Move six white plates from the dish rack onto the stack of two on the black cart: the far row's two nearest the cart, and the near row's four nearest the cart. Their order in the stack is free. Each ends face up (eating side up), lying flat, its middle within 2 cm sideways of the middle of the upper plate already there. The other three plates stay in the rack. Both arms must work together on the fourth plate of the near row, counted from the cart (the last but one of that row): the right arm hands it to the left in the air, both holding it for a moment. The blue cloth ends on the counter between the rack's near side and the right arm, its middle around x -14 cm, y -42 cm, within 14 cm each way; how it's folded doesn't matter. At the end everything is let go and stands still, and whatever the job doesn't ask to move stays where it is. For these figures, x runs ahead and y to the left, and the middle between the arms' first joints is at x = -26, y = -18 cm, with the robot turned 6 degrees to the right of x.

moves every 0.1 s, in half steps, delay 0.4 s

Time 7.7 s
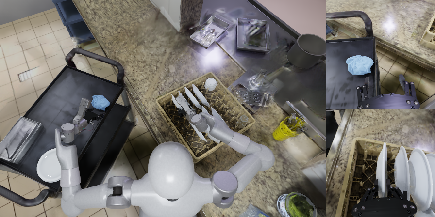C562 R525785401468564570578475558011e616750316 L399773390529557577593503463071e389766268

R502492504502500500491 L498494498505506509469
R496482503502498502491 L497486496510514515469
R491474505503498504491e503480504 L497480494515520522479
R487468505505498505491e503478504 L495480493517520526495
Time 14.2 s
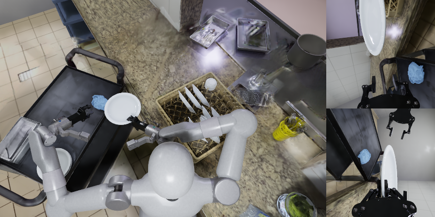C562 R450749364420530552484406531007e579703337 L406745374561537570476593472040e384751259

L509500493
hold
hold
hold
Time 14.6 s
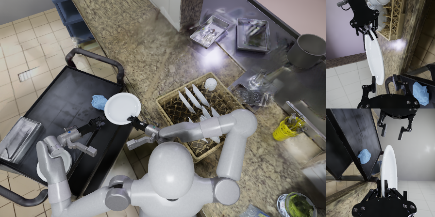C562 R450749364420530552484406531007e579703337 L419745360569534563475594477040e387756251

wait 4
L508506517498502500490
L518512534498502498490
L522512537498502498488
L521510529500500498493
L517508524
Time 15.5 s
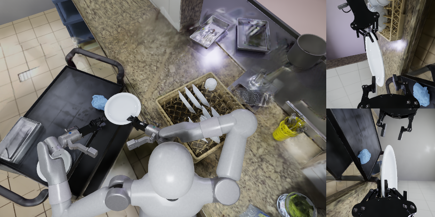C562 R450749364420530552484406531007e579703337 L421746362570534563475594477035e387755251

L513504512
L511502509
L511502511
L513504510
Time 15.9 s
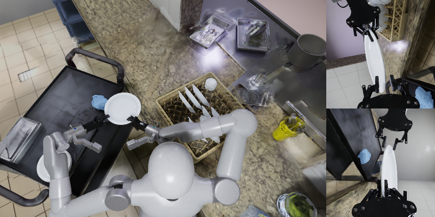C562 R450749364420530552484406531007e579703337 L424749368570533563476594477025e386753254

L511502509
L511502509
L511502509
L509502507
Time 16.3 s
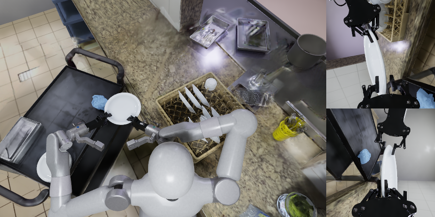C562 R450749364420530552484406531007e579703337 L426750370570533563476594477025e385753255

L505500505500502500475
L502498502500502500475
L500496500500500500486
L500494500500500500492
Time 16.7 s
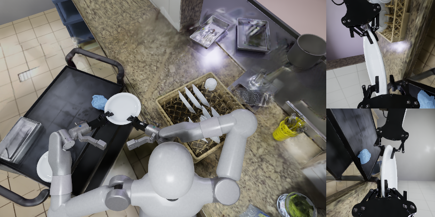C562 R450749364420530552484406531007e579703337 L428750371570533563476594477025e385752256

L500494500500500500492
L500494502502500498492
L500494502
L500494500
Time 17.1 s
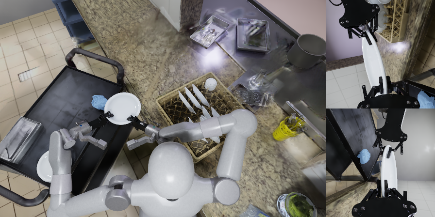C562 R450749364420530552485406530007e579703337 L429751371570534562475594476009e384752257

L500496500
L500496500
hold
hold
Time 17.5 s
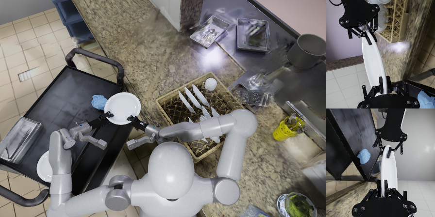C562 R450749364420530552485406530007e579703337 L429751371571534562476594477009e385752257

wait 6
R500502500498500500540
R500502500498500500540
R500500500500500500540
R500498500500500500530 L500506500
R500498500500500500517 L500506500
R500498500500500500508 L500504500
hold
hold
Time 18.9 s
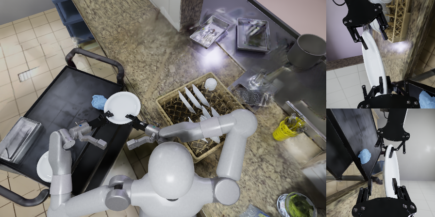C562 R450750364420531552484406531055e579703337 L429750372571533563476595477009e385752256

hold
hold
hold
hold
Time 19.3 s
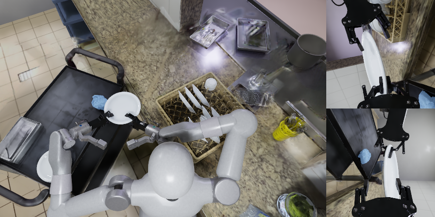C562 R450749364420531552485406531063e580703337 L429750372571533562476594477009e385752257

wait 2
R505500509498504502500e504504500
R522498531491512505500e518510500
R549500562480524512500e537518496
R578502592470534516500e555526493
R602508609463542520500e568534488
R627518616459550523500e577540481
R647530614457554525500e580544473
R662540606452558526500e583546466
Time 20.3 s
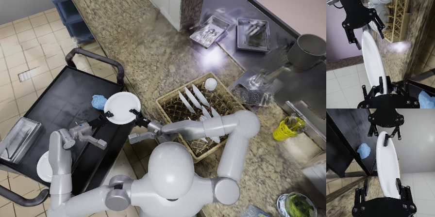C562 R459749375426533559496411545063e586706336 L429750372571533562476594477009e385752257

R672548593452558526500e579544459
R670554575456554527500e574542453
R664558556459552525500e567538450
R649556538463546524500e556534452
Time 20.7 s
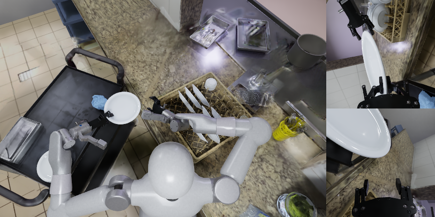C562 R487754397445543571532432566063e601713331 L429750372571533562476594477009e385752257

R624548523470538518500e545528457
R593538513478530513500e532520466
R556524505487518508500e519512478
R524512501496506503500e509506491
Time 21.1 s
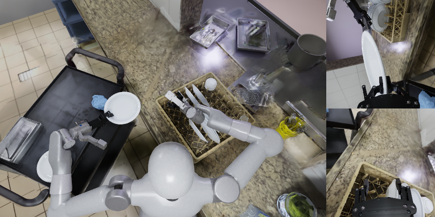C562 R522766409463558573568464563063e614720322 L429750372571533562476594477009e385752257

R506504501
hold
R500504500
R500504500
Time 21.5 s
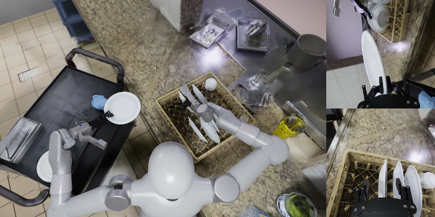C562 R532770410467562572577473558063e619723317 L429750372571533562476594477009e385752257

R500504500
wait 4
L492506501498496498493e503504492
L466522502497484492493e513518475
L426544499496466483493e529538447
L385570488492448479493e546546419
L349594464490436479493e563542397
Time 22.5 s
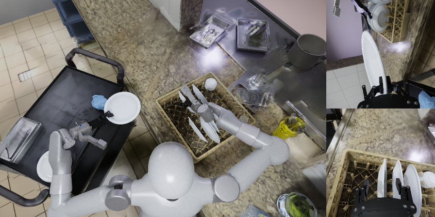C562 R532770410467561572577473558063e619723317 L427751372569533564478594475009e386754253

L315610429488424482493e581530379
L292618384483416490493e596510371
L286612337482414500493e608486372
L297592298478416512493e613464383
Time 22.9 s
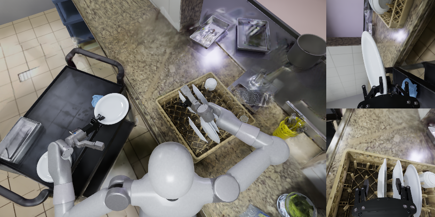C562 R532770410467562572577473558063e619723317 L401767368544529585503594467008e396759238

L321562279478424519493e609450400
L358530287479436522493e598446423
L402508325481454520493e577452449
L447496391488474515493e546468471
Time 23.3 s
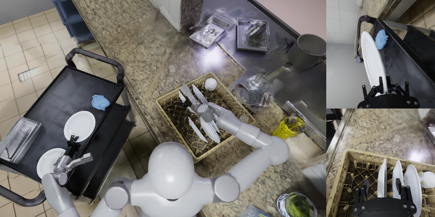C562 R532770410467562572577473558063e619723317 L362786340494539592522590463008e413758218

L481494457495490507493e520486488
L499496494
L502496502
L502496502
